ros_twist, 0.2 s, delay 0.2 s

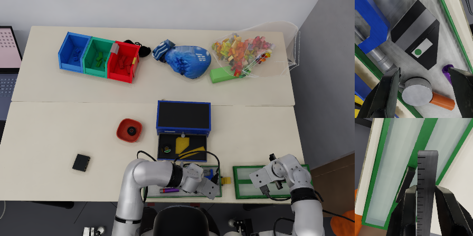R 233 -299 108, 2 0 -100, 91 42 2, 16. L 205 -36 59, 1 -1 -100, -88 48 -1, 45. Camera 63 20 1018, 37 0 -93, 3 -100 2

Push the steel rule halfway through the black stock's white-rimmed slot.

right_twist: {linear: {x: 0.000, y: 0.000, z: 0.000}, angular: {x: 0.00, y: 0.00, z: 0.00}}
right_gripper: {position: 0.000}
left_twist: {linear: {x: -0.002, y: -0.023, z: -0.014}, angular: {x: 0.00, y: 0.00, z: 0.03}}
left_gripper: {position: 0.000}
